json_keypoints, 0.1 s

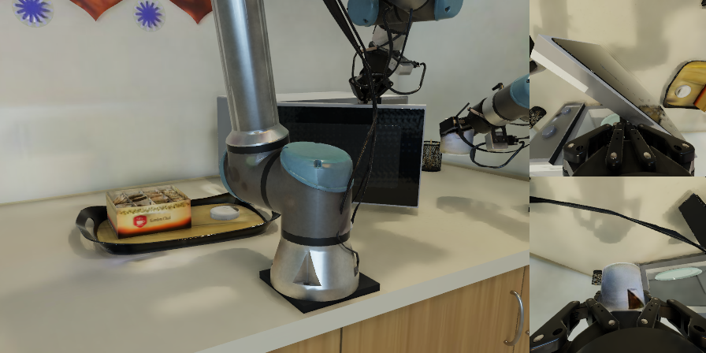R 227 -214 197, 85 -31 -42, 34 94 0, 81. L 332 27 267, 47 0 -88, 2 100 1, 0. Camera -603 833 372, 85 -47 -23, -49 -87 0
{"right": {"points": [124.4, -177.0, 247.5, 209.4, -261.9, 197.2, 244.2, -166.7, 197.3]}, "left": {"points": [276.2, 27.9, 373.6, 332.4, 37.5, 267.5, 332.0, 17.5, 267.4]}}

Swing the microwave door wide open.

{"right": {"points": [124.4, -176.9, 247.5, 216.2, -243.3, 197.2, 237.4, -185.2, 197.3]}, "left": {"points": [263.4, 42.1, 373.6, 319.6, 51.7, 267.6, 319.3, 31.7, 267.4]}}
